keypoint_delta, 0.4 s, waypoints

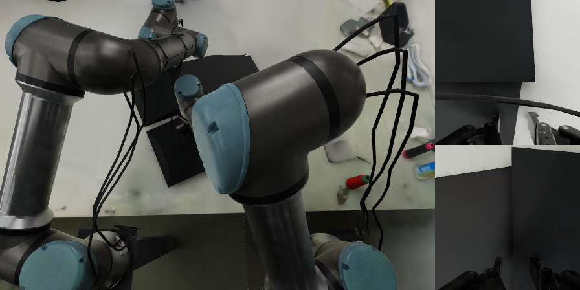R -70 896 365, 0 100 0, -91 0 -41, 40. L -168 924 708, 0 100 -1, -42 0 91, 39. Camera 948, 2 95 32, 100 -2 0

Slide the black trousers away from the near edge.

R500508499496500498504500502 L500509499502500496498500504
